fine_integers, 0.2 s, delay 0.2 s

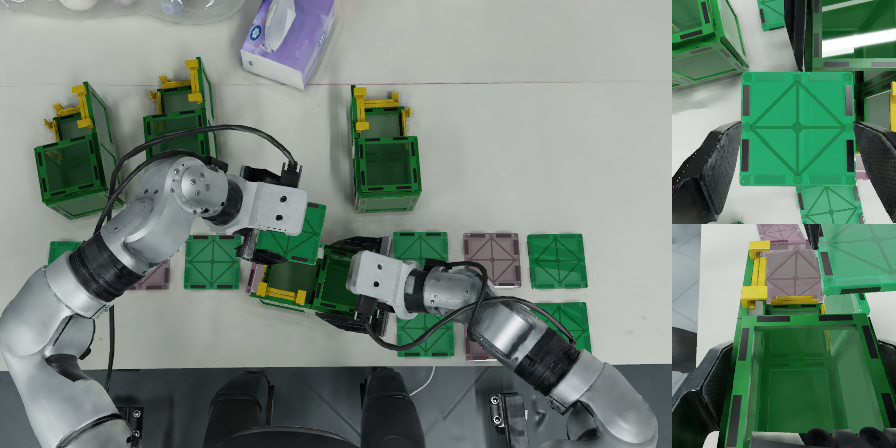R 243 -10 70, 15 86 -49, 99 -16 1, 81. L 298 45 110, -3 -56 -83, -99 15 -6, 70. Camera 123 -20 860, 24 1 -97, 4 -100 0
24312,-1046,7017,-17171,-14744,-10203,8088,29798,4476,11016,17262,-20423,5958,7025

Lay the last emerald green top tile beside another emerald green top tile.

23869,-1257,6183,-17366,-14682,-9810,6592,29730,4299,11546,17043,-20384,5989,5956
